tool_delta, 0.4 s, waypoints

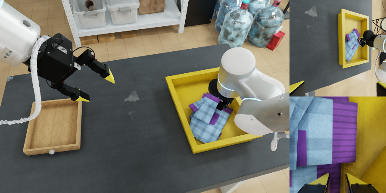R 361 838 564, 14 97 20, 55 -24 80, 16. L -121 456 361, 60 79 13, 77 -61 16, 85. Camera 862, 0 81 59, 100 0 0

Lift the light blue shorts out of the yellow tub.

R499501495500500500484 L500500500499500502500
